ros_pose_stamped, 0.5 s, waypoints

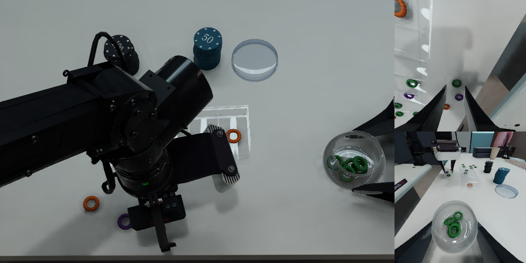R 291 -156 25, 1 94 -35, 100 -1 0, 74. L 243 100 30, 0 -1 -100, -97 -25 0, 34. Camera 5 3 685, 45 6 -89, 0 -100 -7
right_pose: {position: {x: 0.2912, y: -0.1560, z: 0.0248}, orientation: {x: -0.583, y: -0.580, z: -0.404, w: 0.401}}
right_gripper: {position: 0.0736}
left_pose: {position: {x: 0.2435, y: 0.0999, z: 0.0300}, orientation: {x: 0.791, y: -0.612, z: 0.005, w: 0.004}}
left_gripper: {position: 0.0341}

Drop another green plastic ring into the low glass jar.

right_gripper: {position: 0.0327}
left_pose: {position: {x: 0.2411, y: 0.1040, z: 0.0125}, orientation: {x: 0.791, y: -0.612, z: -0.003, w: -0.001}}
left_gripper: {position: 0.0343}
